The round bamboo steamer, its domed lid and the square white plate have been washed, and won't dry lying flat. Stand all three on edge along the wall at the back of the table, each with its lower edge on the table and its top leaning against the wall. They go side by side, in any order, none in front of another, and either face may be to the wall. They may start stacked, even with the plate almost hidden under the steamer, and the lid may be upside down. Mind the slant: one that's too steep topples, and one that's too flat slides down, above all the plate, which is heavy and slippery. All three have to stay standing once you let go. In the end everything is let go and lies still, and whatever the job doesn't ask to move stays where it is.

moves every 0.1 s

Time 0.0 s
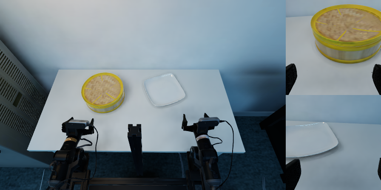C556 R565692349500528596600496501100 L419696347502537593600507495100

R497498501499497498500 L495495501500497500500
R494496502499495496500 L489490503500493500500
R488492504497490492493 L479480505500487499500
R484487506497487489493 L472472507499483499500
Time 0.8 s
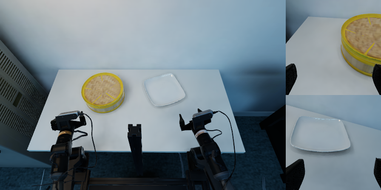C556 R557688350485536592595481523090 L406685349477539589597506523100

R481486508499487489495 L470472507501484499500
R479486510499486488500 L468471506501483499500
R480488509499487489500 L471474506501486499500
R476487510499485487495 L478479504502489500500
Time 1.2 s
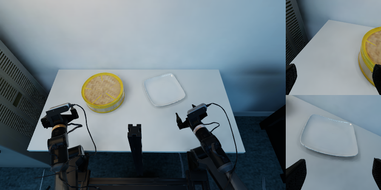C556 R551685353476541588589472537085 L396677350462540583592506539100

R471487511499483485495 L483485504501492500500
R463487512499482482493 L490490503501496500500
R459489513500482481495 L494493503
R458492512500485481493 L497495502
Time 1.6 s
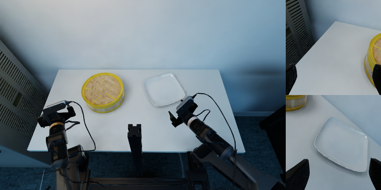C556 R538681356465548580571458556076 L393675350457540581590506544100

R460494512502488482495 L498495502
R470495510502491486500 L499495503
R469498508502492487495 L500495503
R465499506502492486495 L500496502
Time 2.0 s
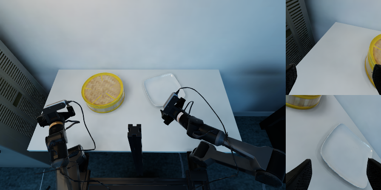C556 R526680358463553576556447564070 L393674351457539581590507544100

R463500505503492486500 L500498501
R462501505504492486495
R461502505505493487495
R458503504505493486500
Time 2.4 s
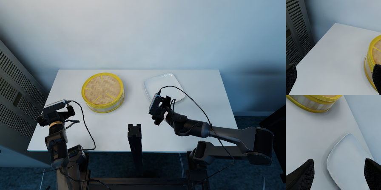C556 R512682359463557573539438568065 L393674351457539582590506544100

R472501503505496490500
R472502502505496491495
R468504502506495490495
R460505502507494488500
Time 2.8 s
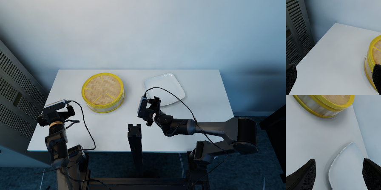C556 R501684358464558573527432568060 L393674351457539582590506544100

R469503502506496491500
R469504502506496491495
R466506501507496490495
R460508501508494489500
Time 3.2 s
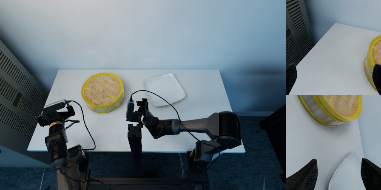C556 R489687358465558573516427566056 L393674351457539582590506544100

R470505501507495491500
R470506502508496491500
R467507502508496490500
R461510502509495489500
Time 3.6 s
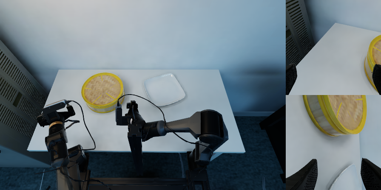C556 R478690357467557575505422562056 L393674351457539582590506544100

R470507502508495492500
R470508504508496492491
R468510506508496492491
R462512507509495491500
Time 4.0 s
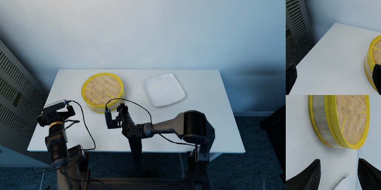C556 R467695358467556576494418557048 L393674351457539582590506544100

R472509506508496493500
R476509509507497494495
R479508512507498495495
R479509513506498495500
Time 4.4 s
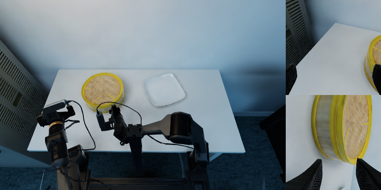C556 R458699359466554577487416553044 L393674351457539582590506544100

R482508512506498496500
R487506512505499496500
R490504511504500497500
R494501509504500498500
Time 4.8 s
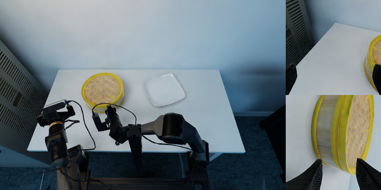C556 R453702361466553578483415550043 L393674351457539582590506544100

R496500509503500498500
R496500509503500499500
R495501510503500499500
R495502509503500499500
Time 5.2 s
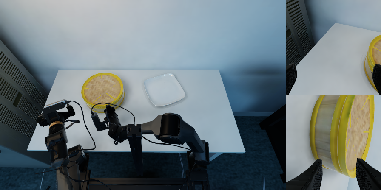C556 R451703363467552578482415549043 L393674351457539582590506544100

R494503509503500499500
R495501508
R497500506
R499498505
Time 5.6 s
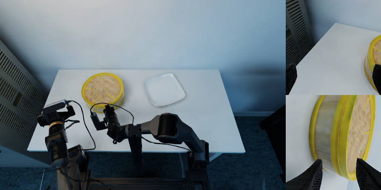C556 R450704364467552579481415548043 L393674351457539582590506544100

R499498504
R499498504
R499498504
R500498503
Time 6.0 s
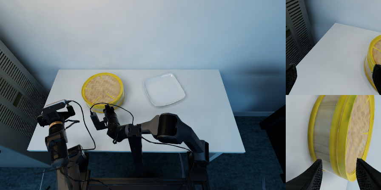C556 R450704364467551579481414548043 L393674351457539582590506544100

R500498502
hold
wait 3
R499504509
R496509516
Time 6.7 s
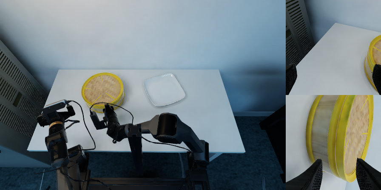C556 R450704366467551580481414547043 L393674351457539582590506544100

R494512521500501500492
R492513519500500500492
R491512515
R492510511
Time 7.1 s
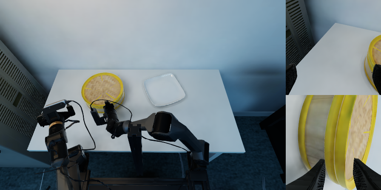C556 R448708373469550581481413546036 L393674351457539582590506544100

R493508508
R494505505
R494504504
R494504504
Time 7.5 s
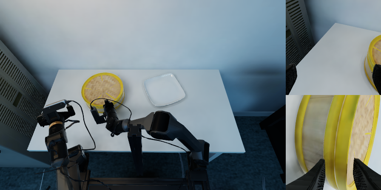C556 R447710376469550581481413546036 L393674351457539582590506544100

R495505504
R496504502
R496503500
R497503500499499501464
